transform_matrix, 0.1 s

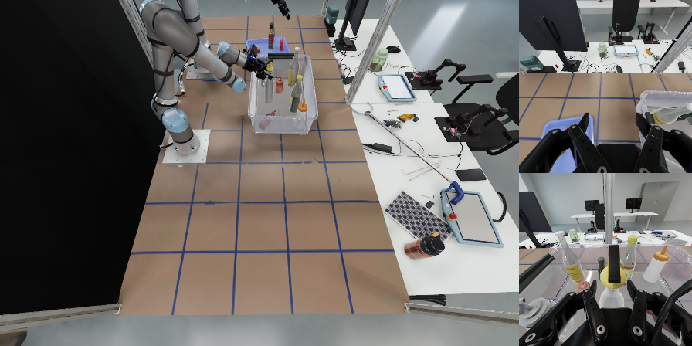R 493 4 213, 88 1 -47, 1 -100 0, 64. L 617 422 334, 64 1 -77, 1 -100 0, 88. Camera 436 -1116 995, -1 49 -87, 100 0 -1
right matrix: 0.474 0.009 0.881 0.493 0.002 -1.000 0.010 0.004 0.881 -0.003 -0.474 0.213; gripper: 0.064
left matrix: 0.765 0.008 0.644 0.617 0.006 -1.000 0.006 0.422 0.644 -0.001 -0.765 0.334; gripper: 0.088

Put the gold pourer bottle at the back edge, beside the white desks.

right matrix: 0.474 0.009 0.880 0.493 0.002 -1.000 0.009 0.003 0.880 -0.003 -0.474 0.213; gripper: 0.060
left matrix: 0.765 0.007 0.645 0.617 0.004 -1.000 0.006 0.422 0.645 -0.002 -0.765 0.334
